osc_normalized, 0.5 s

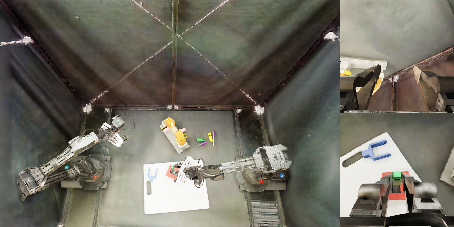R 0 -3 136, 24 53 -81, 89 -45 -3, 16. L 182 285 173, 41 -41 -82, 71 70 0, 56. Camera -210 14 1247, 44 1 -90, 1 -100 0

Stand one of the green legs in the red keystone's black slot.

[-0.014, 0.012, -0.070, 0.084, -0.061, 0.025, 0.68, 0.000, 0.000, 0.000, 0.000, 0.000, 0.000, -1.00]
